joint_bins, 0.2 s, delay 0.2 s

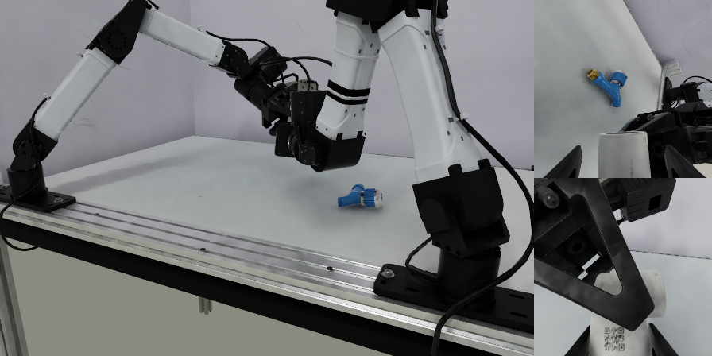R joints 56 116 41 70 26 8, 330 -44 123, 86 50 -8, 50 -86 -9, 41. L joints -38 131 109 -30 53 -14, 350 -41 142, -21 -85 -48, -58 -29 76, 68. Camera -486 -391 294, 85 44 -29, 46 -89 0

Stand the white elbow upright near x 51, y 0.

128 128 128 128 128 128 0 128 127 126 130 127 127 183
